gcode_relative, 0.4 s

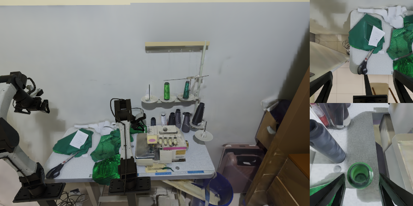R 452 -293 104, -6 -72 -69, -100 6 3, 53. L 273 265 396, 44 -1 -90, -1 -100 1, 98. Camera -509 -311 886, 86 -6 -51, -8 -100 -1

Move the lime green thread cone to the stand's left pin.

T1 G91 G1 X-22.0 Y2.6 Z77.8 A-3.4 B1.0 C15.4 S54.4
